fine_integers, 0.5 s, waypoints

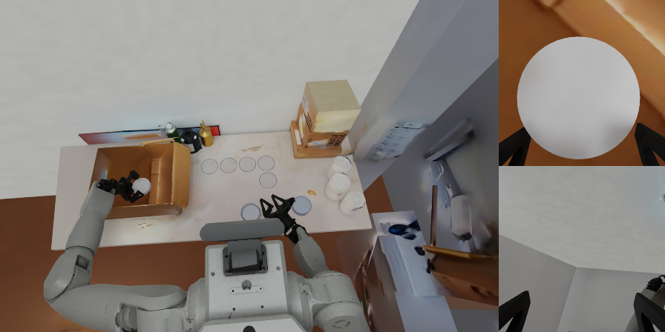R 404 -106 216, 66 58 48, 15 52 -84, 89. L 570 554 27, 29 -30 -91, -71 -70 1, 88. Camera 10 -8 1302, 46 -2 -89, -7 -100 -1
40356,-10615,21587,-9119,5929,-4943,8949,57022,55418,2746,26885,-11215,5842,8795

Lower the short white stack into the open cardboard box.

40341,-10617,21571,-9123,5929,-4943,9000,56351,56392,13358,26811,-11202,5967,9000
